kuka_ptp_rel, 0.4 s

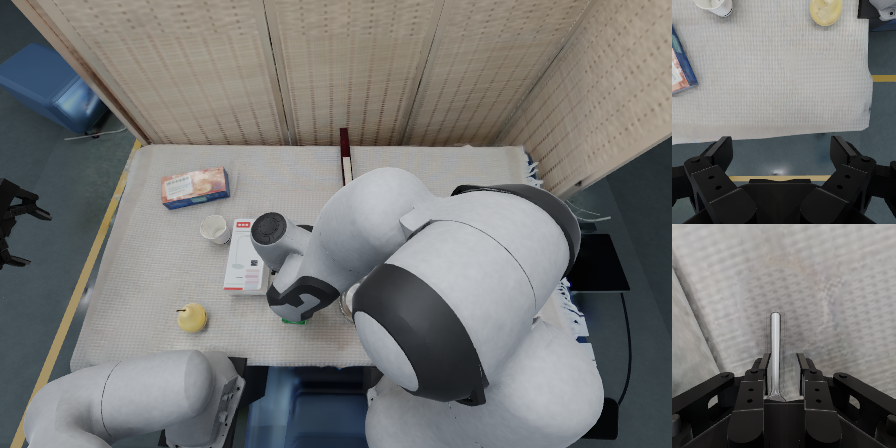R joints 10 18 33 -148 -30 161 40, 295 74 34, 1 0 -100, -26 -96 -1, 23. L joints 16 -38 28 -144 18 109 77, 246 529 333, 0 0 -100, -100 -1 0, 85. Camera 79 -67 884, 40 2 -91, 7 -100 1

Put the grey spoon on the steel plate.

R: PTP_REL {A1 0.64, A2 0.56, A3 -0.83, A4 0.17, A5 -0.73, A6 0.39, A7 0.52}
R: GRIP(22.6)
